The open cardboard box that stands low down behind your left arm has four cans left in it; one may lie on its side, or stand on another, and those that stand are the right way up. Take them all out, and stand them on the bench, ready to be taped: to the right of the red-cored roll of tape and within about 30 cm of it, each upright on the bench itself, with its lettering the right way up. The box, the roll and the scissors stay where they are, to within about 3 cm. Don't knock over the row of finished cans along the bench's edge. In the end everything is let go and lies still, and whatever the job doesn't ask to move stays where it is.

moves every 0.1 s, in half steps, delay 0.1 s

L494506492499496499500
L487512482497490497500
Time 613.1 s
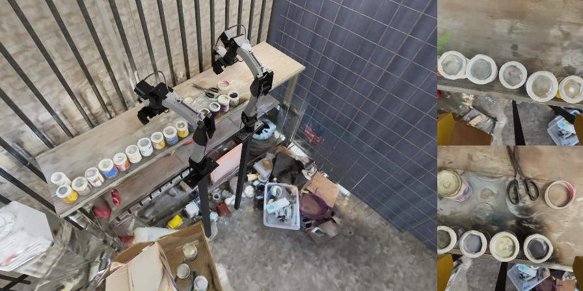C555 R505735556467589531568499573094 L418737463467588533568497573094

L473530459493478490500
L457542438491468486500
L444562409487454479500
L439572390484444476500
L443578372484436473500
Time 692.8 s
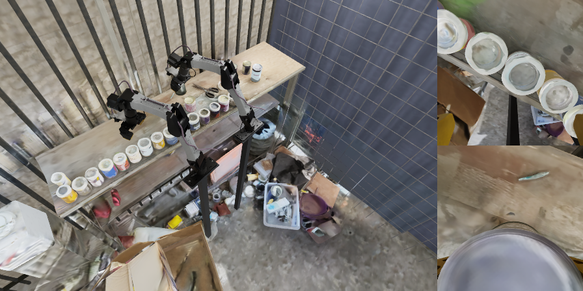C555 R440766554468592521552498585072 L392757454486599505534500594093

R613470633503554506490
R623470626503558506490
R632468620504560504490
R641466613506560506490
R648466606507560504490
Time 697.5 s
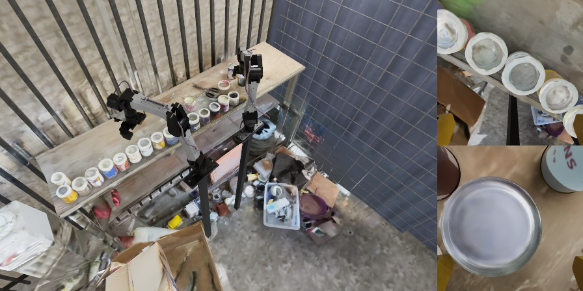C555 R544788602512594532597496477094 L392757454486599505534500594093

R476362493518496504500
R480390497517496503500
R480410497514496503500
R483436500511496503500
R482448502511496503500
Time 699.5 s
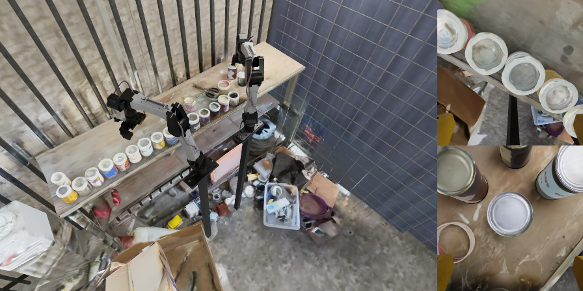C555 R541765601510591540598499478094 L392757454486599505534500594093

R500504500
R500504500
R501504499
R500504500
R500504500
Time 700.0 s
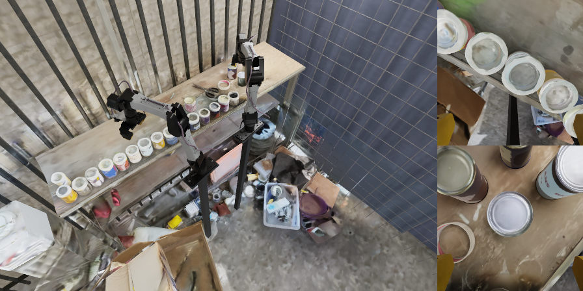C555 R541765601510591540598499478094 L392757454486599505534500594093

R500504500
R501504499
R500504500
R500504500
R501504499
R501504499
R501504499
R500504500
done
